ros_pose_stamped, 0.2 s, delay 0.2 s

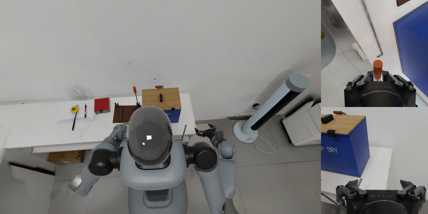R 291 -334 199, 76 24 -60, 27 -96 -5, 102. L 294 28 73, 23 -61 -76, 84 -28 47, 21. Camera -182 -24 1323, 49 -2 -87, -4 -100 0
right_pose: {position: {x: 0.2912, y: -0.3338, z: 0.1993}, orientation: {x: -0.887, y: -0.110, z: -0.441, w: 0.080}}
right_gripper: {position: 0.1018}
left_pose: {position: {x: 0.2937, y: 0.0281, z: 0.0733}, orientation: {x: 0.797, y: 0.495, z: -0.070, w: 0.340}}
left_gripper: {position: 0.0213}

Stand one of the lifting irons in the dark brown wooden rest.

left_pose: {position: {x: 0.2917, y: 0.0556, z: 0.0945}, orientation: {x: 0.837, y: 0.398, z: 0.036, w: 0.375}}
left_gripper: {position: 0.0000}
